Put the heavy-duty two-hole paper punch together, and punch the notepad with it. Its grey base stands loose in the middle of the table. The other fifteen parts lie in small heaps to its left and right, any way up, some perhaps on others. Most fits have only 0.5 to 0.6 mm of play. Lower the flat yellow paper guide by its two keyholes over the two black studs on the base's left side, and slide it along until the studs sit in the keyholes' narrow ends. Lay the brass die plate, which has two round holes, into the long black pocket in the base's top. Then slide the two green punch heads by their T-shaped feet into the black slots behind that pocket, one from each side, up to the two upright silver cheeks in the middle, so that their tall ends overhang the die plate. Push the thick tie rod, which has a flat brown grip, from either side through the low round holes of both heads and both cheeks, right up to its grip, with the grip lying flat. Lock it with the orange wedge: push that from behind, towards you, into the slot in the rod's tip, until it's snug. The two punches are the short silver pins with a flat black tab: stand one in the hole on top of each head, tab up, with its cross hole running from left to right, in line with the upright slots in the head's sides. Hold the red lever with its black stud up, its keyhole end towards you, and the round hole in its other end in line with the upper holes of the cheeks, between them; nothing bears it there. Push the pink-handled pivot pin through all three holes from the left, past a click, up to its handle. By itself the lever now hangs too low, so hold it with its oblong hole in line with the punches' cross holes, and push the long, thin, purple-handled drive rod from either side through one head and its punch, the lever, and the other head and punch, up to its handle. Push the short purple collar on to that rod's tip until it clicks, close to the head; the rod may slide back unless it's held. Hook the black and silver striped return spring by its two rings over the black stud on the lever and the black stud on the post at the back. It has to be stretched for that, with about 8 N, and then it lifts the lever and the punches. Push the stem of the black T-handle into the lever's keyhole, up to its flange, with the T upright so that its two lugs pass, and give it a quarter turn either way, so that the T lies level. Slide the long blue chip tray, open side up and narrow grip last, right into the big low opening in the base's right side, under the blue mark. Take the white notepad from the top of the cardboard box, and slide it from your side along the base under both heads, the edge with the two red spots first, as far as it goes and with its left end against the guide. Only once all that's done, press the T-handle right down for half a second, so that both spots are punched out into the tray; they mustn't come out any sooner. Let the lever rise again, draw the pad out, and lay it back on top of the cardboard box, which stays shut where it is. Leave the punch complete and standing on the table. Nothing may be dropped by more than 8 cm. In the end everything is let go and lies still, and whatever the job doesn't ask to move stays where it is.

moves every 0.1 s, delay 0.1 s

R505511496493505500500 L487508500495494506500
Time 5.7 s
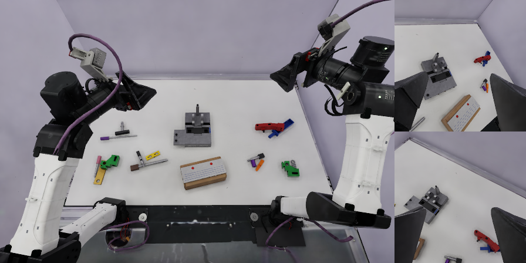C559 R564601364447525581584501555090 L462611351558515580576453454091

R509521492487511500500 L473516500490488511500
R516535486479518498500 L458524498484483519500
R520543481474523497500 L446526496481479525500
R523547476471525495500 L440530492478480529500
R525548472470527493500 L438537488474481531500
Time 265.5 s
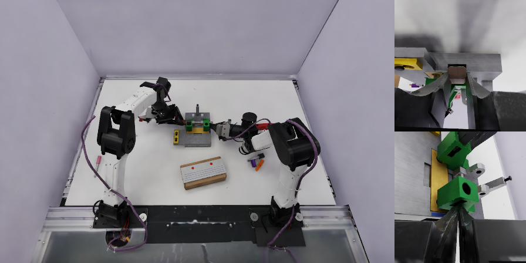C559 R516699376406518528509432573000 L482703382533595499501501600024

L510501502
L509501502
L509501502
L509501502
L509501502
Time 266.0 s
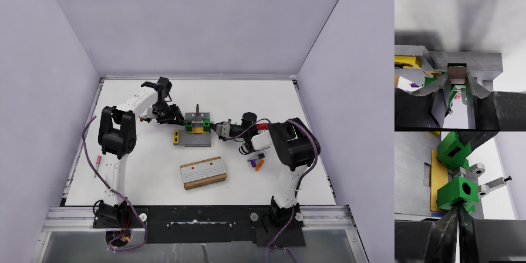C559 R516699376406518528509432573000 L483703382532595499500501600024

L508501502
L508501502
L508501502
L508501502
L500496500500500499516
L494493498500500500516
L492492498500500500515
L490493497
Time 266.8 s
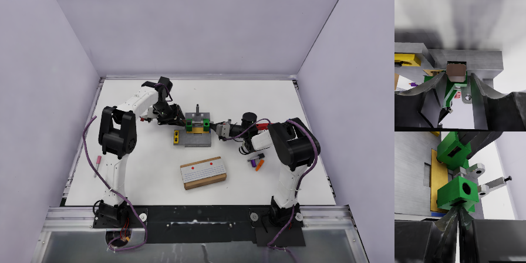C559 R516699376406518528509432573000 L484703382533594499501501600038

L488494497
L487490494498499502500
L485487492497500502500
L486479496498500501500
L488473500500500501500
L489478499
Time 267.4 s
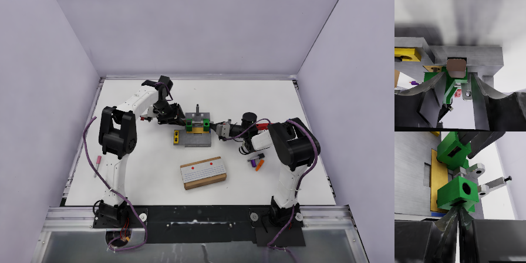C559 R516699376406518528509432573000 L484700383533594499501501600038

L488486496
L486494492
L487495493
L487495494
L487495494
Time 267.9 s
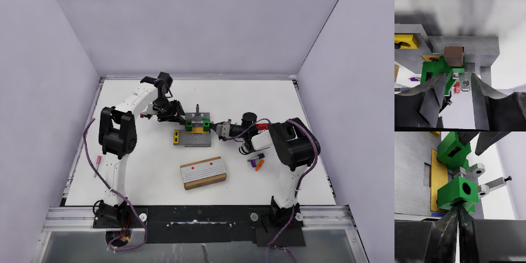C559 R516699376406518528509432573000 L485697383533594500501500600038

L488494496
L489494497
L492494498
L497494499
L500495499
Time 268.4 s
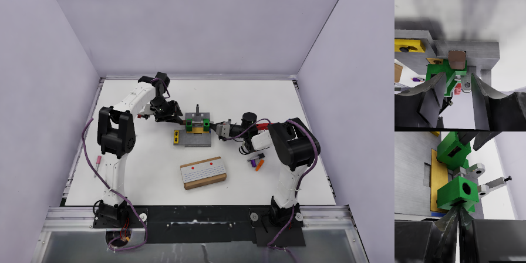C559 R516699376406518528509432573000 L482697383532595498501502600038

L500498499
hold
L500504499
L500505499
L500504499
L500504499
L500503499
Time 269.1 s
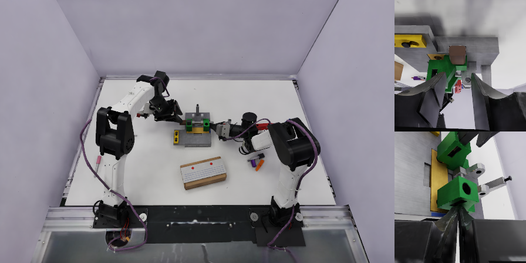C559 R516699376406518528509432573000 L481695382533595499501501600038

L501502499
L501502500
hold
R518502494494502499526 L497496502511510495500
R536504489488504499526 L495491503522520489500
R545508487475515498523 L488482501532528486500
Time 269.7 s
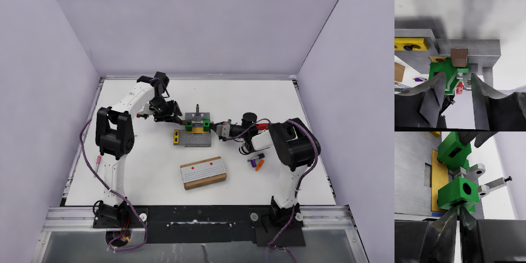C559 R517699375406518528509433574013 L481697381532595498504500600038

R548514490463527497500 L483467508540530484500
R539518487456532497500 L481459512546531485500
R534523483452534497500 L482460510547531487500
R530526478452534496500 L484465507547531490500
R525527473452534496500 L483469505547531493500
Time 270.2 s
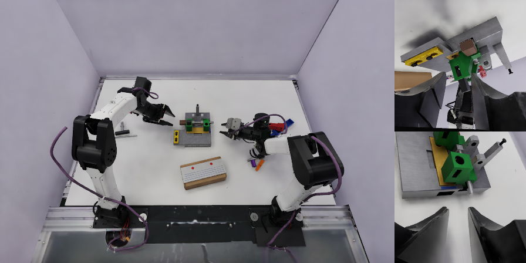C559 R530696369414529541528458587025 L471691376547586519531463588038

R526521476455535497500 L483470505548530496500
R529514481458537497500 L482468505549529498500
R536513482459540497500 L482466505550528501500
R539513481460542496500 L481466505551527503500
R540511480462544496500 L481467503552526505500
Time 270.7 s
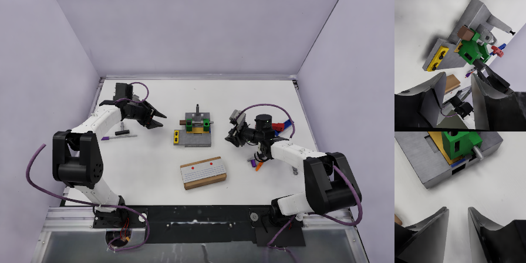C559 R537696361430550551557496582025 L462685373558571539552431550038

R541509478464545495500 L481468503552525507500
R542508477467547494500 L482469502552524509500
R543507475469547494500 L482468502552523511500
R544505474472549493500 L482468502552522514500
R546504473474550492500 L481468501552521515500
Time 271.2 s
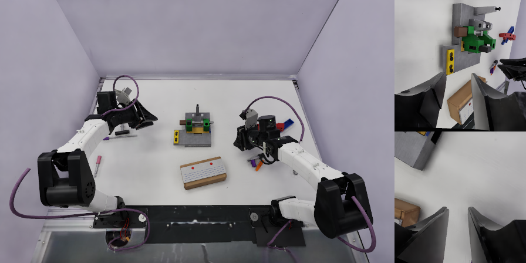C559 R547696352456570556587519545025 L454678370563553556565424499038

R547502473477551491500 L481468500552520517500
R548500472479551489500 L481469499552519518500
R550499471483552488500 L482470498552517520500
R552497469485553486500 L483470498551517522500
R552495470490551485500 L483470497550515523500
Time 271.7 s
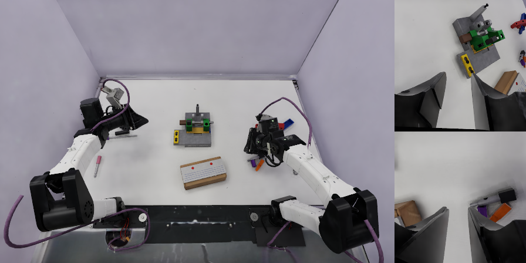C559 R559694342488585551598519491025 L446672366566535567573450454038

R551492472494550484500 L483470497549514523500
R546500473495541484500 L484474497541511519500
R541508473494533484500 L486476497533509516500
R532517488496523486500 L492480500523507511500
R524524500497516488500 L497484501516505507500
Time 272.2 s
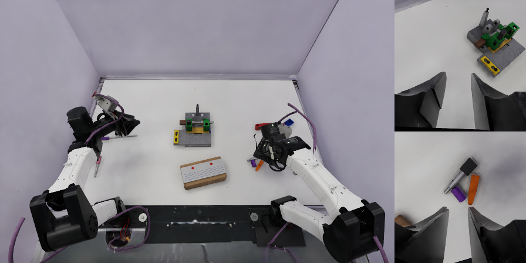C559 R569693334517588544586509449025 L439666364567520572574490434038

R520521504498511490500 L500490502510504504500
R516514506499508491500 L500493502507504502500
R515507505500507492500 L500494502506503502500
R515504503500506491500 L500494502506503501500
R516505501499506491500 L499494503505502501500
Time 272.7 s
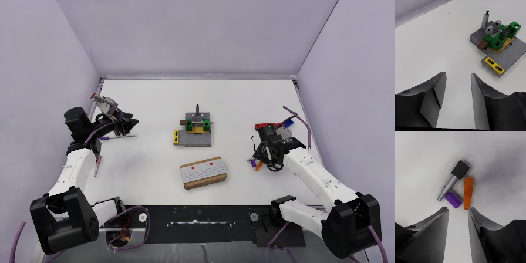C559 R570698334522588542582506443025 L439664364568517572573498431038

R517505500498505491500 L499496502503502501500
R515505499498505492500
R512503499499503493500 L500502502
R508501499500502495500 L499502502
R505500498500501497500 L499501502
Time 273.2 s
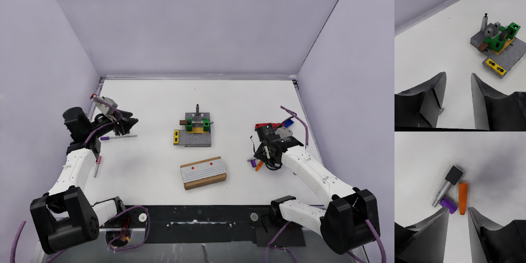C559 R573699335529587540580501440025 L439663364569515571571502430038

R503500498
L499498501
L499498501
L500498501
L500498501
L499498501
L500498501
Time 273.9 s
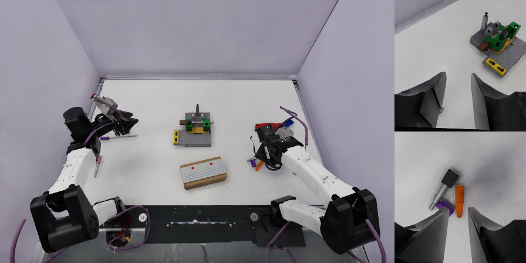C559 R574699335531586540580499440025 L439663364569515570571502430038

hold
hold
hold
hold
hold
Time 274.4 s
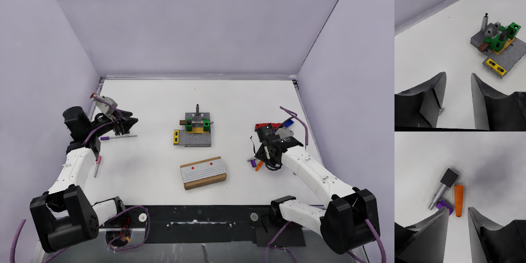C559 R574699334531586540580499440025 L439662364569515570571502430038

hold
R499510502
R500518503
R500520504
R499518509
R497515512
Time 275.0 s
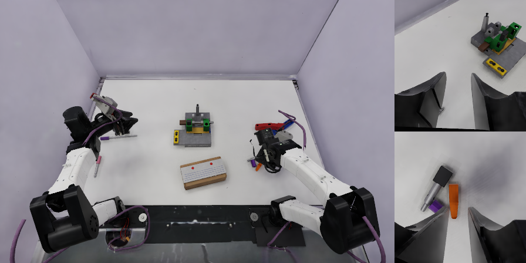C559 R575704332532587538579497439025 L438663365569516571571501430038

R497514512502499502500
R497511510
R498509509
R498509509
R498511508
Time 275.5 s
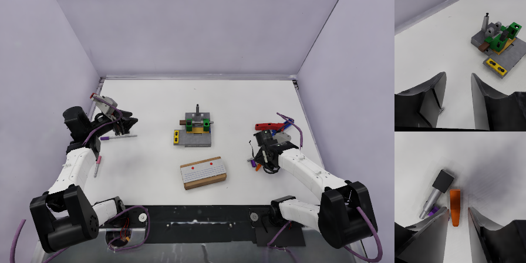C559 R575708334531587538579498439025 L438663365569516571572501430038

R498512508
R498511508
R498507508
R498504507
R498502507
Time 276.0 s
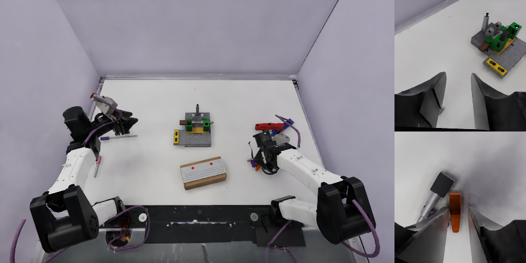C559 R575711334531587538579498439025 L438663365569516571572501430038

R498502506
R498503505
R498503505
R498502504
R499501503
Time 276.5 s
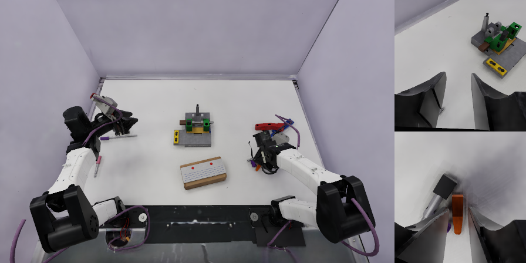C559 R575711335531587539580499439025 L438663365569516571572501430038

hold
hold
hold
hold
R500500500500500500474
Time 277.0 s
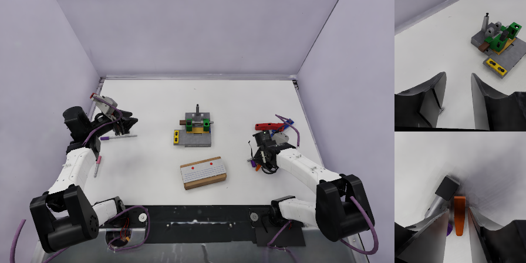C559 R575711336530587539580500440025 L438663365569516571572501430038

R500500500500500500474
R500500500500500500483
R500500500500500500487
R500500500500500500487
R500500500500500500487
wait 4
R498480498501499500490
R496460496501498500490
R492453504500496500490
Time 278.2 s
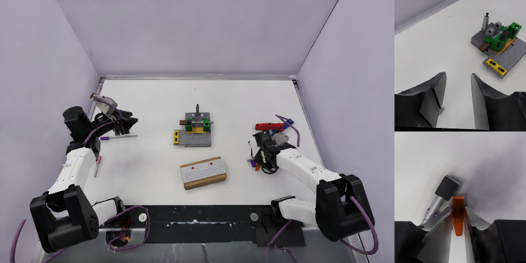C559 R575711335530587539580499440014 L438663365569516571572501430038

R489451514499495500490
R478458530497491499490
R470465540495487499490
R461466552496485499490
R456465559498484500490
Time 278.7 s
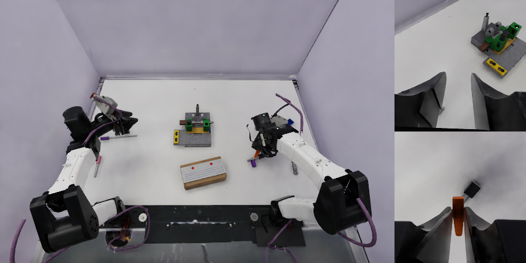C559 R568694347527587542584500446014 L438663365569516571572501430038

R453468560498484501490
R450472559498483501490
R447480556498483500490
R444485554498482500490
R440492552499482500490
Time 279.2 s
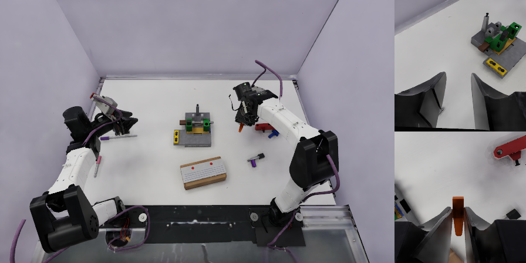C559 R550685374517587546593502463014 L438663365569516571572501430038

R438497551499481500490
R437503547500481500490
R436507544500481500490
R445513533501484500490
R454515525500487500490
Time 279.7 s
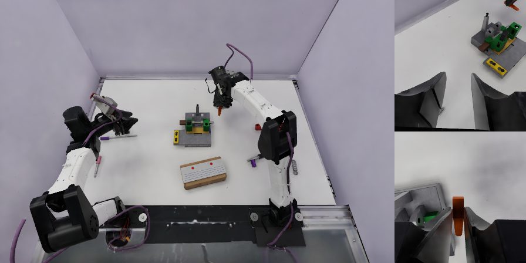C559 R527688397506586550599503483014 L438663365569516571572501430038

R470521514501491501490
R480523513503495502490
R492523501502497501490
R497522495501499501490
R497511495
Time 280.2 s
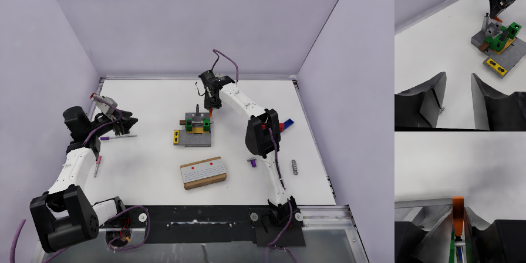C559 R519701401503588548600501491014 L438663365569516571572501430038

R494493500504499503490
R490488501504499504490
R489486501504499504490
R489484502504499505490
R489484502504499505490
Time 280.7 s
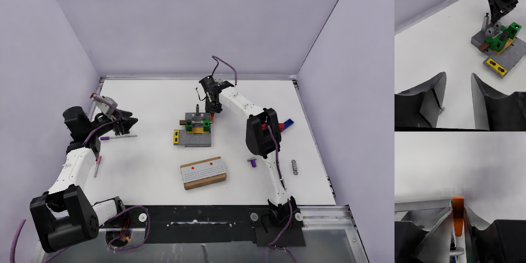C559 R521705400506588547600498491014 L438663365569516571572501430038

R489484502504499505490
R490484502504499504490
R490485502504499504490
R491486502504499504490
R492490502503500503490
R498496501
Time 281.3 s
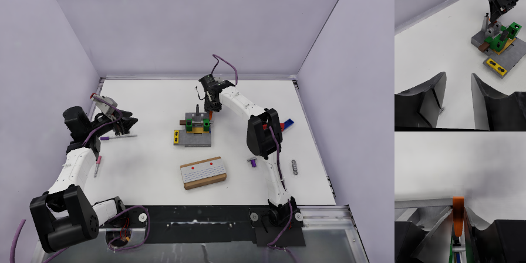C559 R518702400500586550600503493014 L438663365569516571572501430038

R507503500499502498490
R512507500497503496490
R512507500497502496490
R510507499497502496490
R509506500498502497490
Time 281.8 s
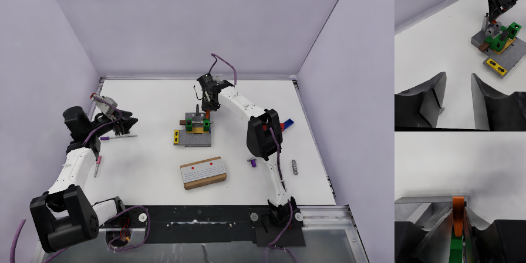C559 R515700400498586551600506495014 L438663365569516571572501430038

R508506501499502497490
R506506501
R503506501
R501506500
R500506500
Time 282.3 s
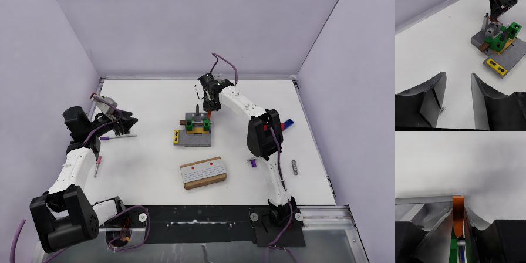C559 R517700400501586551600503493014 L438663365569516571572501430038

R499506500
R499506500
R499504500
hold
R499498500
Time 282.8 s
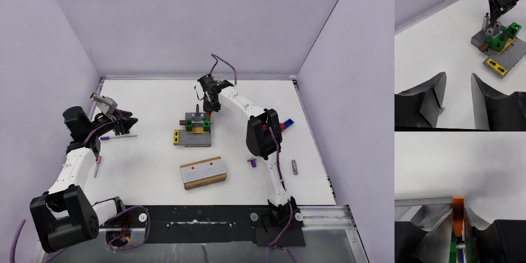C559 R518702400502587550600502492014 L438663365569516571572501430038

R499498500
R499498500
R501498498499501500490
R502498496498502500490
R502498495
R502499496
R502499496
R502499496
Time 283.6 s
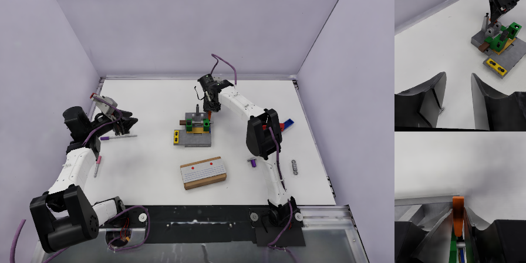C559 R518701399502587549600503491014 L438663365569516571572501430038

R502499496
R502499496
R501499496
R499499495
R499499495
R499499496
R501498497
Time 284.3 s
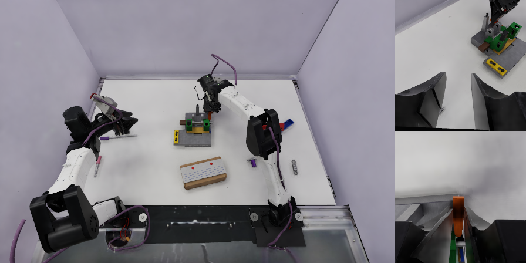C559 R518702399503587548599502490014 L438663365569516571572501430038

R501498497
R501498497
R501498498
R500496499
R499494500
R499494500
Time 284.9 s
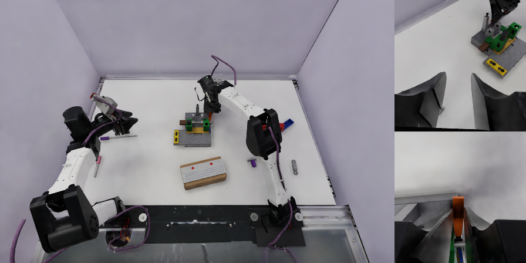C559 R519703398504588547599501490014 L438663365569516571572501430038

R499494500
R499494500
R499495501
R499496501
hold
hold
